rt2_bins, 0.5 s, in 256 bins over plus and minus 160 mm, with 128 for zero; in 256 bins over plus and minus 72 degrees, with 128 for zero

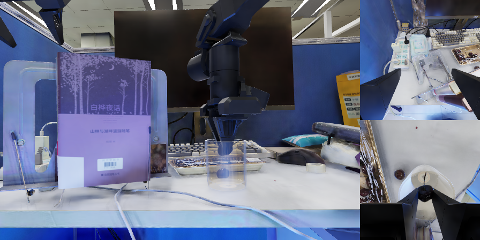R 409 -59 77, 3 1 -100, -98 -18 -3, 21. L 349 284 280, 76 -1 -65, 0 -100 1, 86. Camera -43 5 117, 100 5 3, 5 -100 -2

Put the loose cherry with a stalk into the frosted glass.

0 127 127 115 127 130 128 192 128 128 128 128 128 128 0
